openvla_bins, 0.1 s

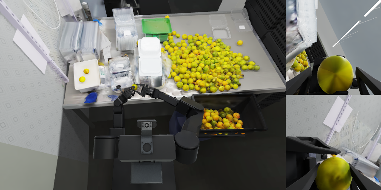R -61 -58 1154, -94 -29 -20, 30 -95 -5, 43. L -63 -55 1162, 72 -68 -12, -18 -2 -98, 71. Camera 1403, 1 -46 -89

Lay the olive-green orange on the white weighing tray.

128 128 128 128 128 128 98 128 128 128 128 128 128 167
